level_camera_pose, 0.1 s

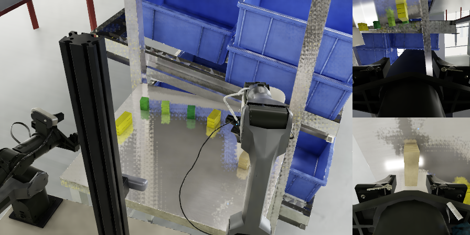R 221 810 900, 7 98 20, -86 -5 51, 54. L -310 735 899, 50 15 86, -85 -13 52, 85. Camera 887, 0 62 78, 100 1 0
R555703475507598520414495551054 L423684475550515586415487552085

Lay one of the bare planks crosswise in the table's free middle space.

R556700476508599513415500553054
